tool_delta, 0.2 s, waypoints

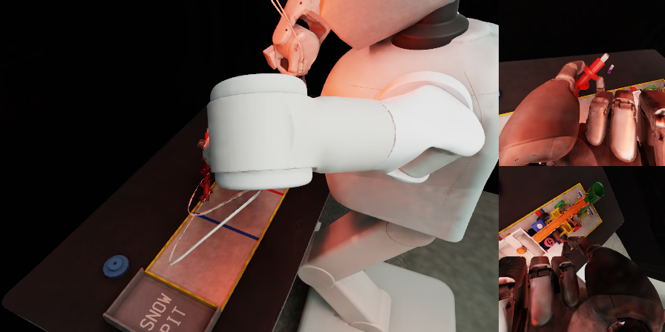R 106 532 834, -15 68 71, 25 -67 70, 0, tips -43 -90 188, -43 -94 190, -28 -77 96, -8 -81 90, 9 -89 81. L -104 556 686, -63 10 77, 68 55 49, 34, tips -54 71 196, -53 115 196, -29 79 95, -10 81 92, 9 87 82. Camera 765, 0 68 73, 100 0 0

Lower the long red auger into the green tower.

R500500500500500501500t500500500i500500500m500500500 L514478517514500495466t500500500r500500500l500500500
